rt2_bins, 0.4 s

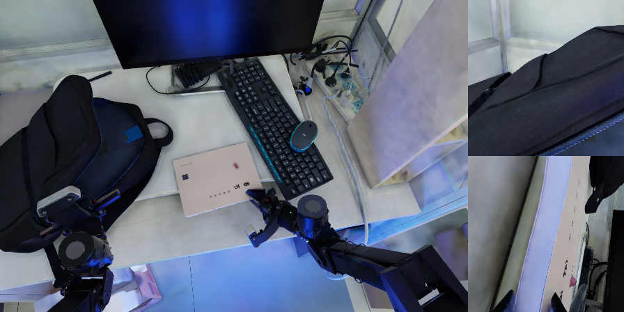R 456 -106 70, 70 62 -35, 27 23 94, 26. L 518 291 187, 94 34 -2, 34 -94 9, 0. Camera 226 -8 807, 43 -9 -90, -19 -98 1

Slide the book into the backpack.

0 131 130 169 155 100 125 255 128 136 146 104 120 129 255
